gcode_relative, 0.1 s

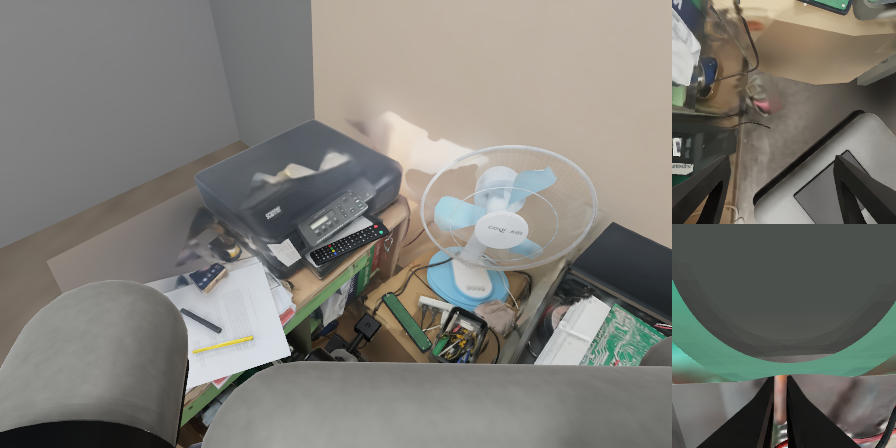R 133 -555 20, 22 4 -98, 66 -74 12, 7. L 344 5 8, 39 -31 -87, -64 -77 -1, 66. Base. Camera 58 59 769, 68 -1 -73, 1 -100 2

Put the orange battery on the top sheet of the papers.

T1 G91 G1 X-0.4 Y-1.4 Z6.0 A0.2 B-0.1 C-0.1 S2.1
T2 G91 G1 X0.0 Y0.0 Z0.0 A0.0 B0.0 C0.0 S66.2
